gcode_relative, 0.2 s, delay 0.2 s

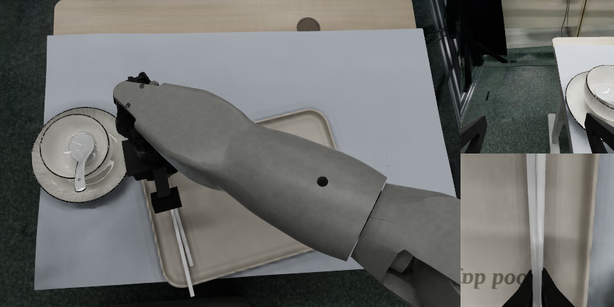R 506 -43 21, -27 -5 -96, -21 98 1, 8. L 444 254 147, 93 -1 -36, -1 -100 -1, 89. Camera 392 -118 701, 21 -7 -98, -6 -100 6

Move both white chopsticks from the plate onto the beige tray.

T1 G91 G1 X-0.4 Y0.4 Z0.0 A0.0 B0.0 C0.3 S21.4
